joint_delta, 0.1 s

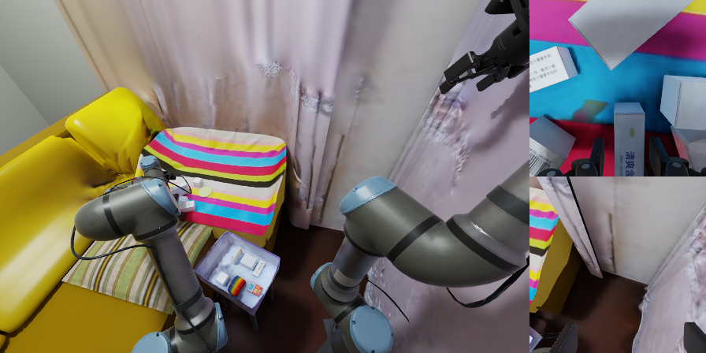R joints 24 -87 25 -39 -65 -63, 365 -525 729, 48 -1 -87, -2 -100 0, 88. L joints -68 -127 -86 -58 91 35, 679 443 26, 0 0 -100, -22 -98 0, 42. Camera -111 -17 977, 70 -5 -71, -10 -99 -3

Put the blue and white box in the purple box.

R500500500500500500501 L500506502493500500477
